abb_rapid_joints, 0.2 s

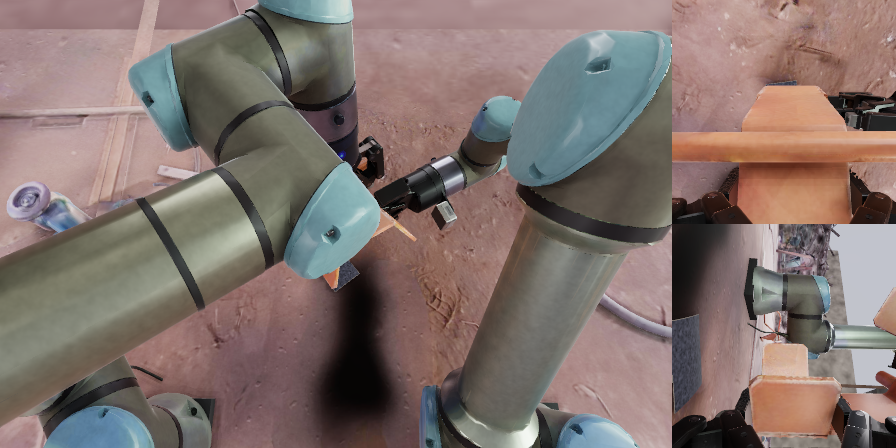R joints 80 -54 107 -54 -40 -91, 367 -19 113, -49 87 1, -3 -2 100, 63. L joints 38 -97 109 -100 -102 98, 321 13 254, -18 -10 -98, 51 -86 -1, 81. Camera 76 8 766, 40 1 -92, 1 -100 -1
T_ROB_R: MoveAbsJ [79.9,-53.8,107.3,-53.9,-39.5,-91.1], vmax, fine, tool0;
T_ROB_R: g_MoveTo 62.9;
T_ROB_L: MoveAbsJ [37.8,-96.6,108.8,-100.3,-102.3,98.0], vmax, fine, tool0;
T_ROB_L: g_MoveTo 81.0;

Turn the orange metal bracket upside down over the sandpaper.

T_ROB_R: MoveAbsJ [80.0,-53.9,106.7,-53.9,-39.7,-93.4], vmax, fine, tool0;
T_ROB_R: g_MoveTo 22.9;
T_ROB_L: MoveAbsJ [35.9,-97.6,109.5,-100.8,-100.3,97.7], vmax, fine, tool0;
T_ROB_L: g_MoveTo 40.7;
